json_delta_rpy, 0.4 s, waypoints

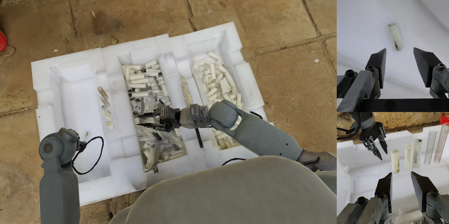R 350 83 281, 24 91 -33, 97 -26 1, 26. L 363 340 159, 28 6 -96, 72 65 25, 36. Camera 107 37 1185, 27 -6 -96, -23 -97 0

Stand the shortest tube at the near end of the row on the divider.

{"right": {"position": {"x": -0.2, "y": 0.2, "z": 0.0}, "rotation": {"roll": -0.4, "pitch": 0.4, "yaw": -0.2}}, "left": {"position": {"x": 0.1, "y": -7.9, "z": -8.8}, "rotation": {"roll": -1.9, "pitch": -0.5, "yaw": 13.1}}}
